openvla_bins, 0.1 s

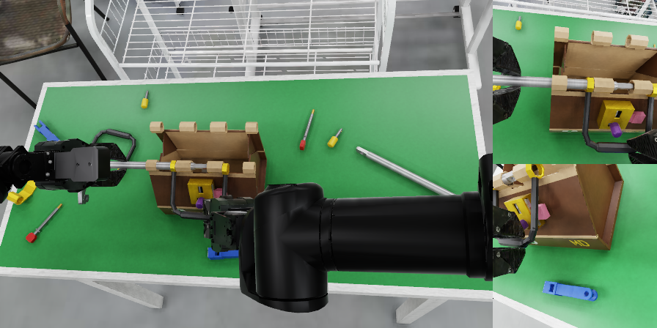R -66 94 814, -34 4 94, 2 100 -3, 11. L -231 2 849, 40 0 91, 2 100 -1, 14. Camera 915, -16 -41 -90

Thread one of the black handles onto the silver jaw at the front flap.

128 128 128 128 128 128 0 128 128 128 128 128 128 0
